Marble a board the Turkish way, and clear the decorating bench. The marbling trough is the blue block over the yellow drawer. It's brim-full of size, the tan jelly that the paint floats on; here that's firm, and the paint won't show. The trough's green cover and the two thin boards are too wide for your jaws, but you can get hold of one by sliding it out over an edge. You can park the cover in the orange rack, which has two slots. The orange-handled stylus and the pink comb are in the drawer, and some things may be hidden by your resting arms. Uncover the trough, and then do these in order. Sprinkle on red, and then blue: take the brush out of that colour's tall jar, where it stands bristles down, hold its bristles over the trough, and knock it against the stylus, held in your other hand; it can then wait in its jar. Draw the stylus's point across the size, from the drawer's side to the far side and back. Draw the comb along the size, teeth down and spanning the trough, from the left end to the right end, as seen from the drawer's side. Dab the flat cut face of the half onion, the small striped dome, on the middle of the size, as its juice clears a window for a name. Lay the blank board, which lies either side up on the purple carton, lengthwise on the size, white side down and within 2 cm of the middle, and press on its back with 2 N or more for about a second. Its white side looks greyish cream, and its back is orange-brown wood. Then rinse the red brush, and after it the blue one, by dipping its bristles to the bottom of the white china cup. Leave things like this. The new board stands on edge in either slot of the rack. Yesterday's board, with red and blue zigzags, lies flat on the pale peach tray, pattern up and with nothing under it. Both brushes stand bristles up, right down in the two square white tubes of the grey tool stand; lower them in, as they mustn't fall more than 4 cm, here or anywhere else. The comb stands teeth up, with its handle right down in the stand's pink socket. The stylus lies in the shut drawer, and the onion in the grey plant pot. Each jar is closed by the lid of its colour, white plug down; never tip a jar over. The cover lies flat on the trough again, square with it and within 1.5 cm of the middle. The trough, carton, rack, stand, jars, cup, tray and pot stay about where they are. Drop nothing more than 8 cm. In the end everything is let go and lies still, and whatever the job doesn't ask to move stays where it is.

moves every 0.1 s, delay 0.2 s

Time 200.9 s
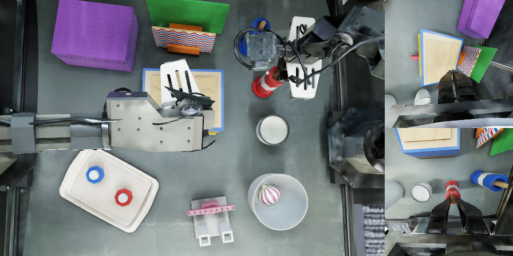C585 R554644292490599500505500600010 L501637279492590542480457588000

R500500499500500500491
R499495501500501501491
R498488502502500502491
R498475502
R496461503502500503491
R497452502502500503491
R498449501
R499447501
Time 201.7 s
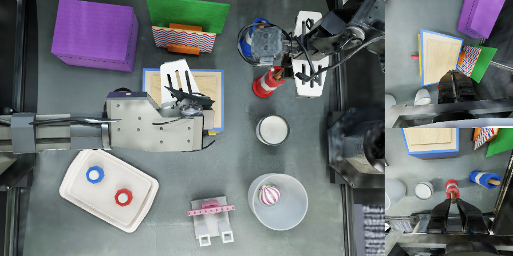C585 R554635292489599501505500600010 L501637279492590542480457588000

R499447501
R499447501
R499446501
R500452490501500501491
R500456480
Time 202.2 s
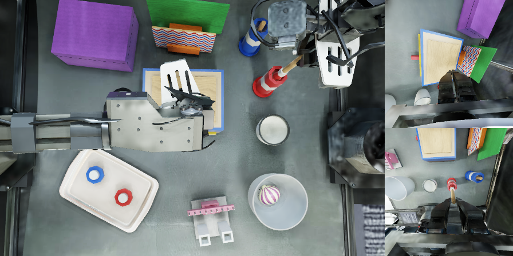C585 R554615292489599501504500600010 L501637279492590542480457588000

R500476461500497500491
R499494447500495499491
R499513442500495499491
R501526442499495499491
R501534455499496499491
